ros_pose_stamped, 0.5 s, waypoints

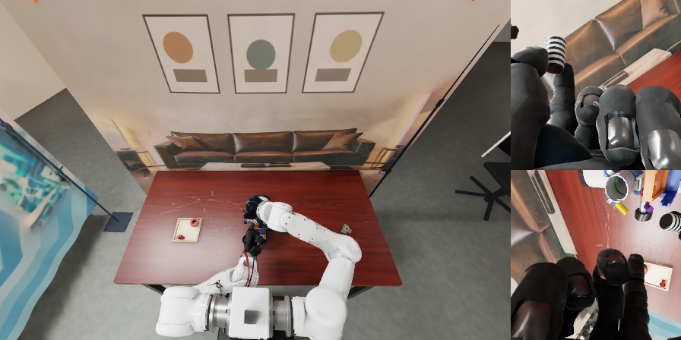R 393 -16 369, -4 -25 -97, -81 -56 17, 72, tips -76 -109 163, -51 -198 171, -30 -151 102, -14 -149 95, -2 -130 70. L 388 14 310, 75 0 66, 64 -26 -73, 13, tips -18 143 197, -6 155 185, -1 133 118, 2 131 100, 14 126 83. Camera -71 -30 1282, 63 4 -77, 4 -100 -2
right_pose: {position: {x: 0.3933, y: -0.0158, z: 0.3690}, orientation: {x: 0.884, y: -0.451, z: 0.041, w: 0.120}}
right_gripper: {position: 0.0723}
right_thumb: {thumb_x: -0.0763, thumb_y: -0.1091, thumb_z: 0.1634}
right_index: {index_x: -0.0507, index_y: -0.1984, index_z: 0.1713}
right_middle: {middle_x: -0.0302, middle_y: -0.1507, middle_z: 0.1018}
right_ring: {ring_x: -0.0138, ring_y: -0.1491, ring_z: 0.0951}
right_little: {little_x: -0.0025, little_y: -0.1301, little_z: 0.0698}
left_pose: {position: {x: 0.3878, y: 0.0145, z: 0.3100}, orientation: {x: -0.328, y: 0.251, z: -0.724, w: 0.553}}
left_gripper: {position: 0.0132}
left_thumb: {thumb_x: -0.0180, thumb_y: 0.1433, thumb_z: 0.1974}
left_index: {index_x: -0.0058, index_y: 0.1552, index_z: 0.1847}
left_middle: {middle_x: -0.0009, middle_y: 0.1331, middle_z: 0.1178}
left_ring: {ring_x: 0.0023, ring_y: 0.1313, ring_z: 0.0997}
left_little: {little_x: 0.0142, little_y: 0.1259, little_z: 0.0832}

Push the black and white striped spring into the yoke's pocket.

right_pose: {position: {x: 0.4064, y: -0.1725, z: 0.3436}, orientation: {x: 0.852, y: -0.518, z: -0.078, w: -0.012}}
right_gripper: {position: 0.0748}
right_thumb: {thumb_x: -0.0762, thumb_y: -0.1093, thumb_z: 0.1634}
right_index: {index_x: -0.0505, index_y: -0.1982, index_z: 0.1713}
right_little: {little_x: -0.0026, little_y: -0.1301, little_z: 0.0695}
left_pose: {position: {x: 0.3877, y: 0.0143, z: 0.3101}, orientation: {x: -0.327, y: 0.251, z: -0.724, w: 0.554}}
left_gripper: {position: 0.0062}
left_thumb: {thumb_x: -0.0181, thumb_y: 0.1433, thumb_z: 0.1974}
left_index: {index_x: -0.0059, index_y: 0.1553, index_z: 0.1847}
left_ring: {ring_x: 0.0022, ring_y: 0.1314, ring_z: 0.0996}
left_little: {little_x: 0.0143, little_y: 0.1258, little_z: 0.0834}
